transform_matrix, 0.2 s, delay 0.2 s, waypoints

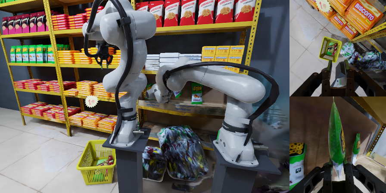R 661 35 688, 73 -68 0, -65 -69 32, 29. L 241 569 944, 25 17 -95, 62 -79 3, 38. Camera -731 19 1032, 93 22 -29, 23 -97 -1
right matrix: 0.212 -0.646 0.733 0.661 0.234 -0.695 -0.680 0.035 0.949 0.316 0.004 0.688; gripper: 0.029
left matrix: 0.747 0.615 0.253 0.241 0.593 -0.788 0.165 0.569 0.301 0.027 -0.953 0.944; gripper: 0.038

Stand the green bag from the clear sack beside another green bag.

right matrix: 0.218 -0.721 0.657 0.667 0.096 -0.655 -0.750 0.024 0.971 0.226 -0.074 0.674; gripper: 0.028
left matrix: 0.744 0.619 0.252 0.241 0.595 -0.785 0.172 0.569 0.305 0.022 -0.952 0.945
